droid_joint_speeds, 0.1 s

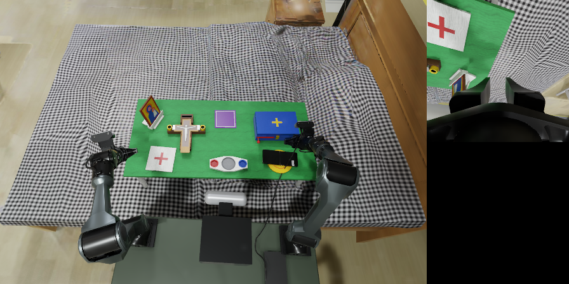R joints -13 112 -57 47 13 -59, 439 -358 332, 56 4 -83, -5 100 1, 34. L joints 21 68 -42 2 39 0, 262 397 460, 49 18 -85, -34 94 0, 21. Camera -138 21 1347, 47 1 -88, 5 -100 2

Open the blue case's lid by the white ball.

[0.00, 0.04, -0.02, 0.06, -0.01, -0.06, 0.60, 0.00, 0.00, 0.00, 0.00, 0.00, 0.00, 0.74]
